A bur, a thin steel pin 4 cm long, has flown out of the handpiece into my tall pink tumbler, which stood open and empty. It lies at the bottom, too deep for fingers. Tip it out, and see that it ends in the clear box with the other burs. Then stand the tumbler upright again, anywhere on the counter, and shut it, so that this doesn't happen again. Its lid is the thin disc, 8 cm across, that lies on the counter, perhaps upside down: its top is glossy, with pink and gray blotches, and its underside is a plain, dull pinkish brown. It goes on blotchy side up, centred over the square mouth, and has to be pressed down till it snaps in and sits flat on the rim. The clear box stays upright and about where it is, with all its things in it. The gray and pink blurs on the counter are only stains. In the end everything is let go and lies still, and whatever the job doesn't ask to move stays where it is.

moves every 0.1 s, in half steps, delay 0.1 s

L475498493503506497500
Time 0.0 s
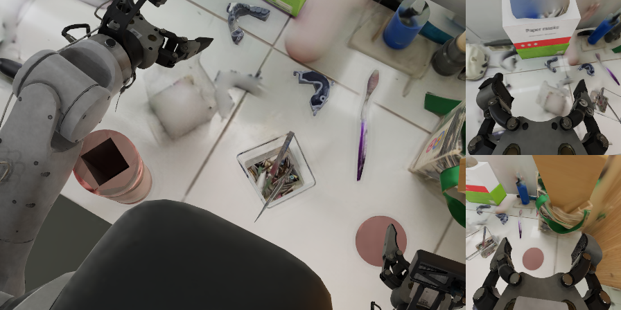C581 R572757266531530590594501467121e517729139 L480749347553556564578499437121e409744241

L451496486504510494500
L428498482504510494500
L425498481506512493500
L425498481506510493500
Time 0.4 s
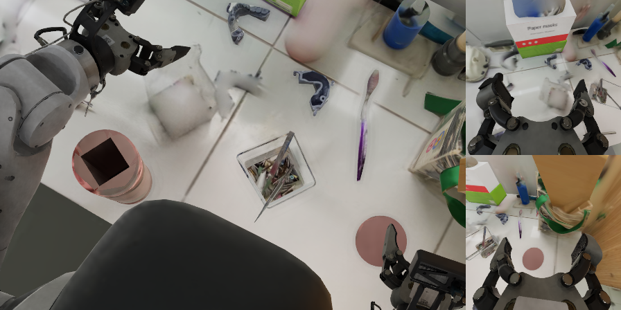C581 R572757266531530590594501467121e517729139 L469747343561550561572497431121e402741236

L425500481504510494500
L425498481504510494500
L426500483504510494500
L427500480504512494500
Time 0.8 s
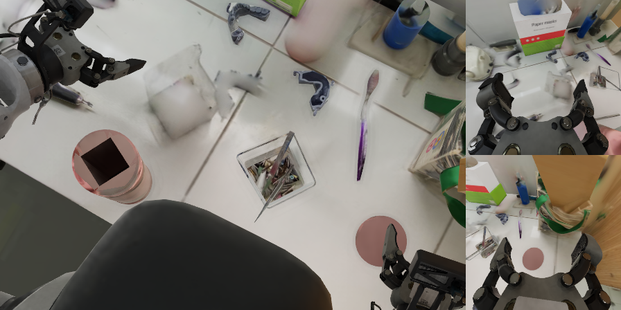C581 R572757266531530590594501467121e517729139 L456746339569544557565495424121e393736229

L424500479506512493500
L424502479506510493500
L428504473504510494500e448456474
L432504467505512491500e443450476
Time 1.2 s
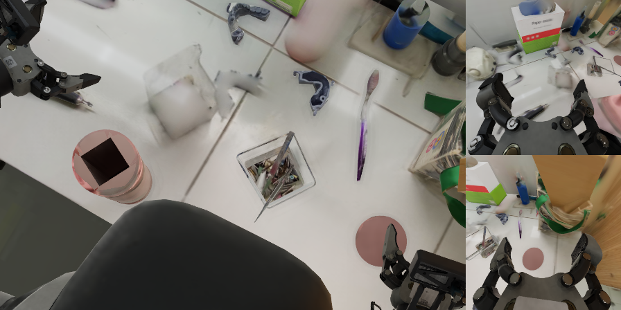C581 R572757266531530590594501467121e517729139 L442745334577536552557495418121e385730223

L435508464504514494500
L441512457503514492500
L449508450505516491500e416404485
L451516444503516492500e405384496
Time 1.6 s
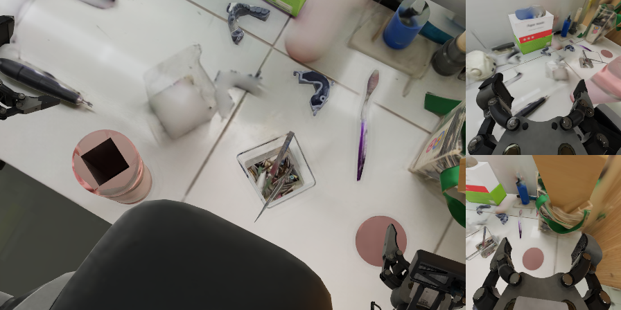C581 R572757266531530590594501467121e517729139 L431744326585526545548496412121e375719219

L467524431502518495500
L481530423502518495500
L490522428503516492500e477450492
L500522431501514493500e484460492
